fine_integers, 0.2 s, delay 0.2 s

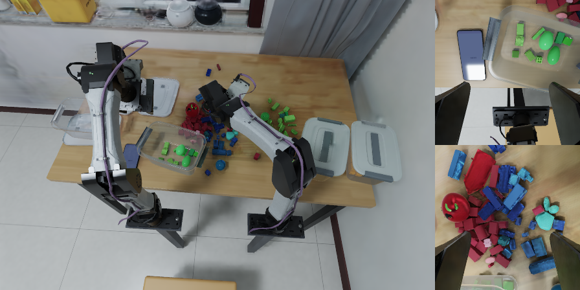R 382 -15 201, 78 -15 -61, -40 -87 -29, 87. L 281 270 310, 50 -2 -87, -1 -100 1, 86. Camera -197 -21 930, 50 3 -87, 6 -100 0
38249,-1512,20134,-26391,7739,-13494,8658,28103,26989,30969,30216,-181,8059,8635

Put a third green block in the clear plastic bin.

38294,-1266,20654,-26216,7658,-13532,8700,28088,26978,30953,30213,-183,8037,8700
